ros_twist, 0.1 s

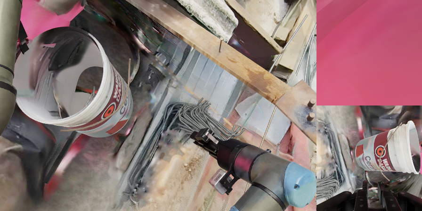R 464 26 363, 16 72 -67, 4 68 73, 21. L 445 633 313, -26 -40 -88, -6 92 -40, 63. Camera 189 -23 1242, 32 19 -93, 52 -85 0

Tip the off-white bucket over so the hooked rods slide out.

right_twist: {linear: {x: -0.001, y: 0.014, z: -0.006}, angular: {x: 0.04, y: 0.04, z: 0.00}}
right_gripper: {position: 0.020}
left_twist: {linear: {x: -0.001, y: -0.001, z: -0.003}, angular: {x: 0.00, y: 0.00, z: 0.00}}
left_gripper: {position: 0.062}
